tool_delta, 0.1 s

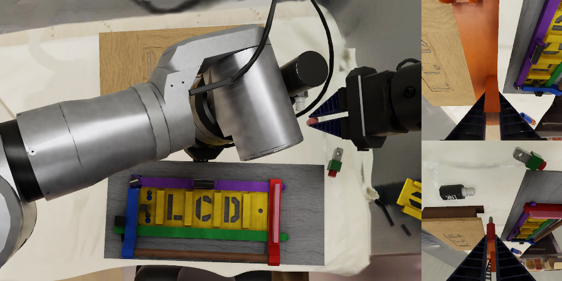R 194 625 95, -46 89 -3, 4 -1 -100, 14. L -23 632 82, -21 98 -1, 5 0 -100, 18. Camera 749, 3 100 10, 100 -3 0

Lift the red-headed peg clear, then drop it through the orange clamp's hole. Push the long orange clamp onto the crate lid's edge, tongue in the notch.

R500500500500500500486 L502501511500500500482
